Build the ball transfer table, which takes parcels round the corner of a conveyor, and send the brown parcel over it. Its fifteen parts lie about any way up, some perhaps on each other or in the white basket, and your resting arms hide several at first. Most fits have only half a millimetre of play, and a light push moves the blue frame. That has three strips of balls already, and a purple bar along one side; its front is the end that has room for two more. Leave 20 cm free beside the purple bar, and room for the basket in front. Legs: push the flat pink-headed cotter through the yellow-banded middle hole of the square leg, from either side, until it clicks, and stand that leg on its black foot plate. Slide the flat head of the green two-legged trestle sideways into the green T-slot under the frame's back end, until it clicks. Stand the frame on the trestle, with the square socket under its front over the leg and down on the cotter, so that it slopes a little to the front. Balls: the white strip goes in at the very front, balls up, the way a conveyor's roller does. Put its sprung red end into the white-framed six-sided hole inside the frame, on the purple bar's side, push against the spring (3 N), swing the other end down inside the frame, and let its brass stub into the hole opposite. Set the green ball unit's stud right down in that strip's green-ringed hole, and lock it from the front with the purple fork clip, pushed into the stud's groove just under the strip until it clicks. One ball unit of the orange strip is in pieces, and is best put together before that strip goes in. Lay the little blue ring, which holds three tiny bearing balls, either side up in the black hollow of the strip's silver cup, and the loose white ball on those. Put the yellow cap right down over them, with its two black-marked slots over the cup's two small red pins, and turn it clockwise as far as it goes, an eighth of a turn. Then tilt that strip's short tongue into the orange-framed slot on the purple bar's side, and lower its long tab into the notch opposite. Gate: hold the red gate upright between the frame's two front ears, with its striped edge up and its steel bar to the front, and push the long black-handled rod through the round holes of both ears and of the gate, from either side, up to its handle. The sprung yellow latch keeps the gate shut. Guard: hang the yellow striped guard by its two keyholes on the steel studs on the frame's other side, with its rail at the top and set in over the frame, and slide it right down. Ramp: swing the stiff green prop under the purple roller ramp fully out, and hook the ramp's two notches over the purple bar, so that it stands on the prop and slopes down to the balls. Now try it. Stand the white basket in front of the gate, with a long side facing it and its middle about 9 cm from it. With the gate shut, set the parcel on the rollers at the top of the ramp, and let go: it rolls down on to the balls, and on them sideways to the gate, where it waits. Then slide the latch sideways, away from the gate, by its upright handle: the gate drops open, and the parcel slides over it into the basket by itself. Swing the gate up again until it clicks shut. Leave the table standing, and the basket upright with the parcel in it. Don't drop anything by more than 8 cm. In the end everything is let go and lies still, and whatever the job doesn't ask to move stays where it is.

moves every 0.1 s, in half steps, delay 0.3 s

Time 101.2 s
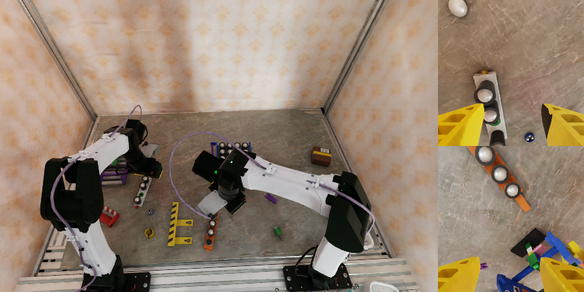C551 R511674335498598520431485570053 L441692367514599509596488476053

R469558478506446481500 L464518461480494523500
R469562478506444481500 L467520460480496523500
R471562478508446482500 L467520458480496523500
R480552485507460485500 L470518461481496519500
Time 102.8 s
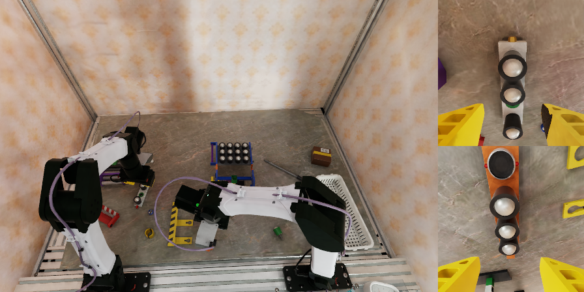C551 R501692327500597526402494521053 L434696360500600500599500485053

R501520496500494494500 L502496507
R501520496500496494500 L502496507
R501520496500496494500 L502496507
R503516497499496496500 L503496505
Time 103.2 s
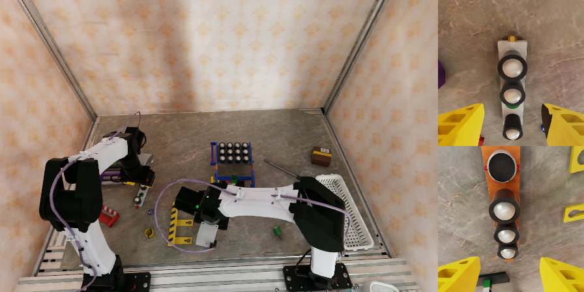C551 R501693327500596527402494520053 L434696360500600500599500485053

R503510497 L503498505
R503504499 L501498503
hold
hold
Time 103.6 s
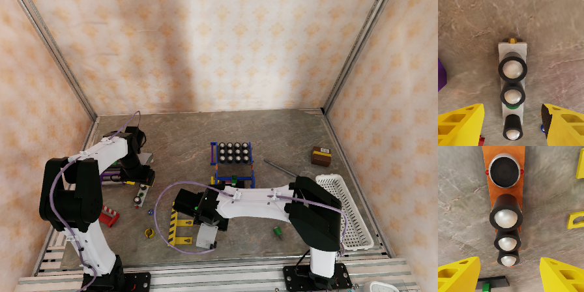C551 R501695326501596526402497518053 L434695361500600500599500485053

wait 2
R503516505501500498500 L501518498
R504532508499500496500 L499532496498500499500
R505540510 L500542494
R503532509 L501542492
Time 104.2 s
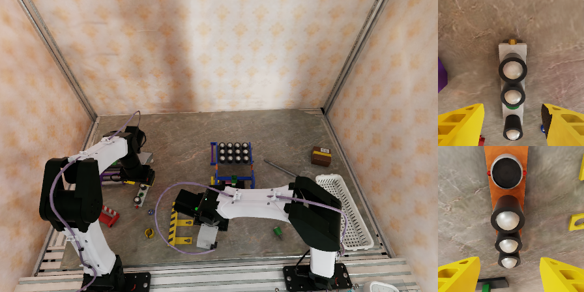C551 R501695326501596526402497517053 L434695361500600501599500485053

R502524513 L501540490
R500518515 L502536494
R500520515 L501536496
R502522513 L501536496
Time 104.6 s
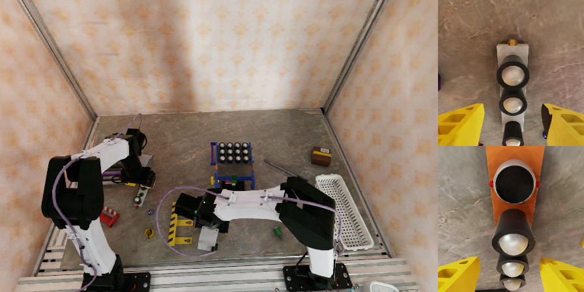C551 R502701326504597526401500516053 L434699361500600500599500485053

R502520513 L499534496
R504520514 L500534494
R503518516 L501532492
R505512516 L502526492
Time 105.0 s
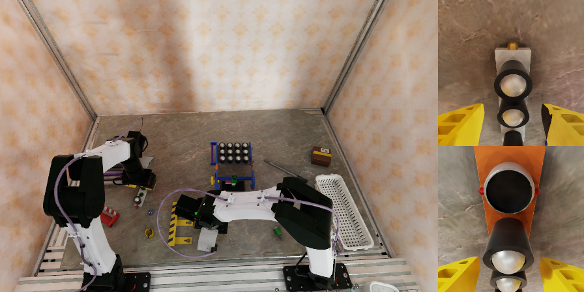C551 R501704326503597526401499515053 L434702361500600500599500485053

R506506514 L502522494
R505502512 L500518494
R505502510 L501516492
R507502511 L501516490
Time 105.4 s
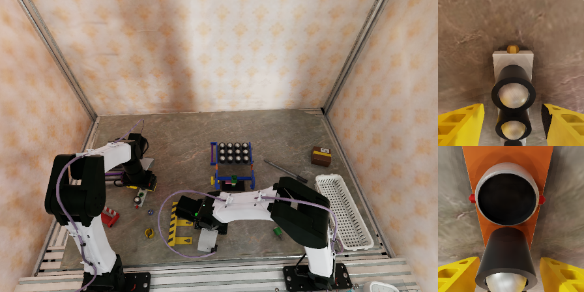C551 R501706327503596526401499515053 L434704361500600500599500485053

R507502511 L501516490
R506502508 L501512492
R503502505 L501508496
hold
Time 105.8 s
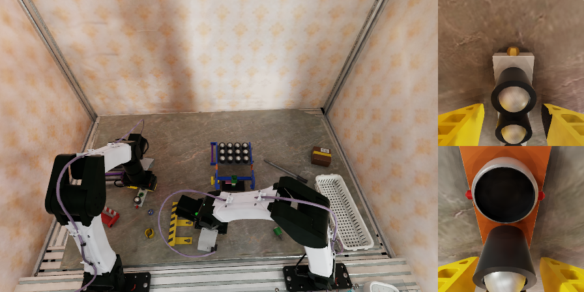C551 R501706328503596526401498516053 L434706360500600500599500485053

hold
hold
R502500501499500497460 L500500500498498499460
R501500503501500498460 L501500498498500499460
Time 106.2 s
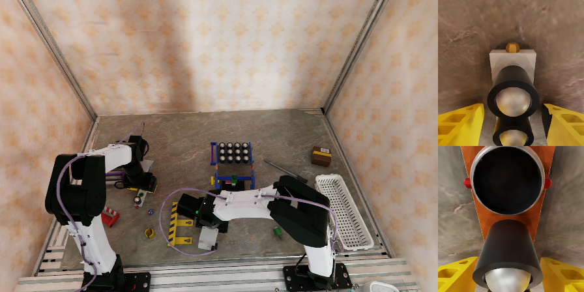C551 R502706328503596526401499516053 L434706360500600500599500485053

R499484502500500500466 L501484498498500499467
R497466501500500500472 L501468498498500499472
R500438500500500500472 L501438498498500499472
R500408500500500500472 L501408498498500499472
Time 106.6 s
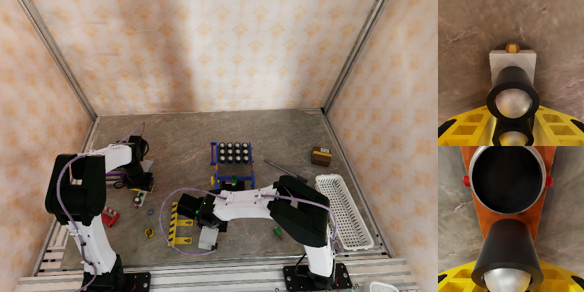C551 R502706329503596526401499517029 L434707360500600500599500485029

R496414501 L501412503
R496426501 L501428503
R500442500 L501448496
R500450500 L501460496
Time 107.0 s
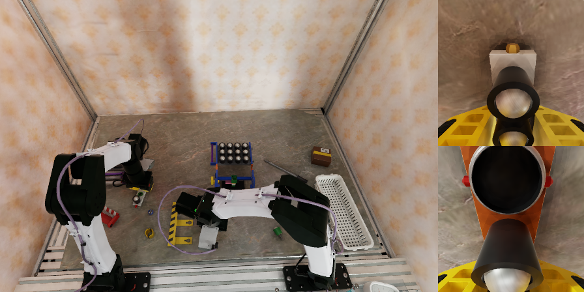C551 R502703329506597525401502517029 L434703360500600497599500485029

R495450503502500507490 L500460500
R493450502504500508490 L501460504
R491456503503500509490 L500462506506500500490
R493470502502500507490 L502474507
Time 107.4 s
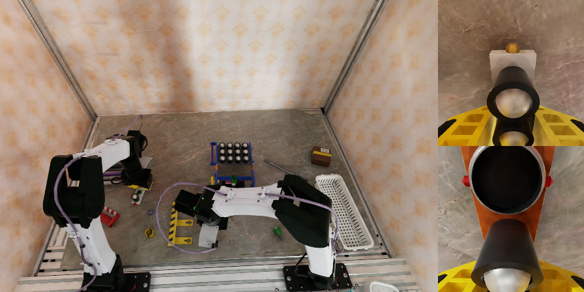C551 R503701328508597525401503517029 L434700359500600496599499485029

R498490499 L501488503
hold
R500506500
R498504499
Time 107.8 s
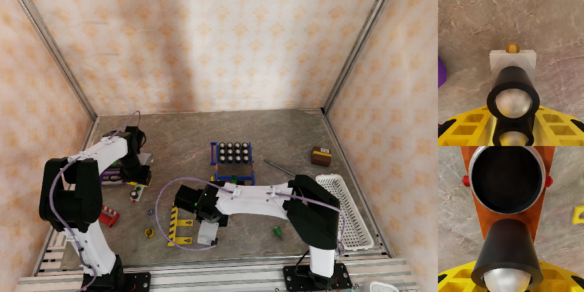C551 R502694329503596526401499517029 L434695360500600499599500485029

R498504499 L499504502
R498504499 L499502502
R498504499
R498504499
R498504499
R498504499
R498504499
R509508497500516500490 L516504509502514501490
R521510494500532500490 L533506515502530501490
R530512491498546499490 L546508519502542501490
R540514487499556497490 L552512521500550500490
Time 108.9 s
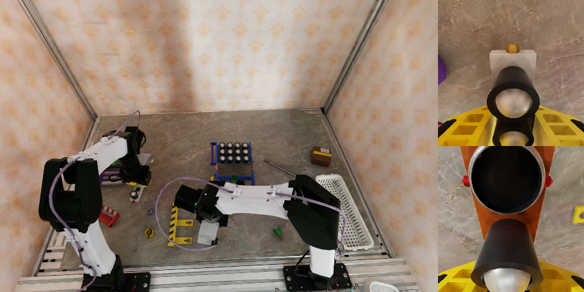C551 R502694329504596526401499517029 L434695359500600499599500485029

R547516485497560497490 L549520518498552499490
R550518482495562494490 L547524517497552501490
R554520482495562494490 L548522515497554501490
R557522478496562492490 L551520518497554501490
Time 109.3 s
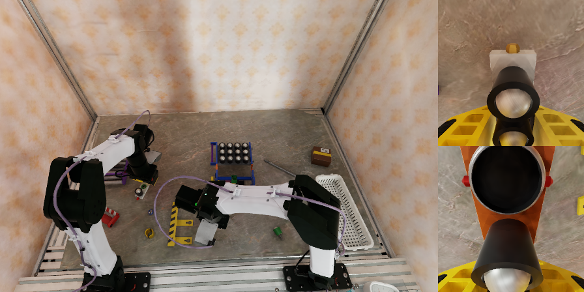C551 R504694328506597525406497534029 L441694362500600501595500469029

R560524477494562492490 L551520518497554501490
R560526475494562492490 L549520518497554501490
R553542479494550492490 L544524512497550501490
R542556480494536492490 L537526510497546501490
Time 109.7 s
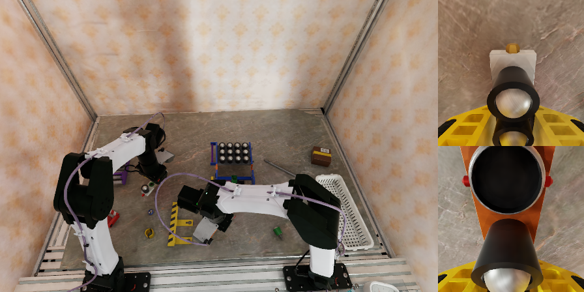C551 R508695328512597523419496559029 L448695365500600501585500447029

R533562481494524494490 L531526508495540503490
R521556486495518494490 L522524509497530501490
R514544490497512497490 L515530507497520501490
R511532493499510497490 L508536501497514501490
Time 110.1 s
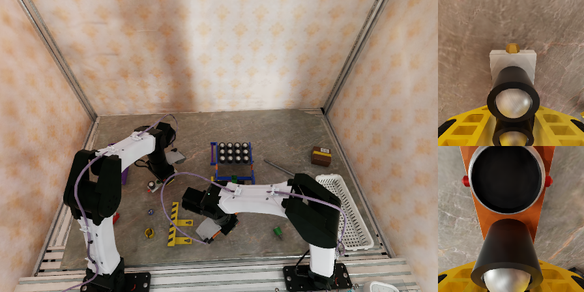C551 R513698326518597519433498574029 L455696367501600502571501429029

R511526491497508497490 L506542502497512501490
R514526490497506497490 L506546500496510501490
R516526490497506497490 L505548497495510503490
R516526490497504497490 L506550494495510503490
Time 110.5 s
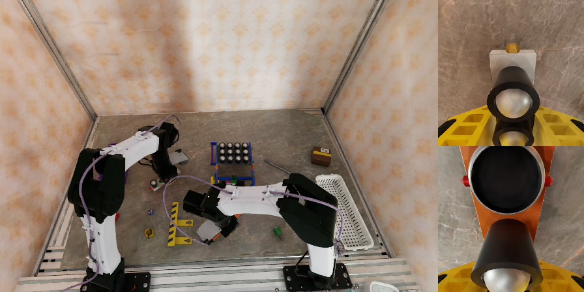C551 R513701326518597518436498577029 L457697368501600502565501424029

R513520492497504495490 L504550493495508503490
R506512495 L503546490495508503490
R501506498 L501542490493508502490
L499538489493508502490
